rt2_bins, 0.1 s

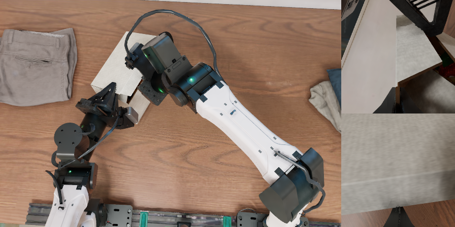R 349 122 224, 33 49 -80, 84 -55 1, 0. L 318 203 239, 95 -30 -8, -20 -41 -89, 3. Camera 48 39 921, 29 2 -96, 6 -100 0

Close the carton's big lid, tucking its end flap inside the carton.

0 128 128 128 128 128 128 255 128 128 128 131 126 129 255
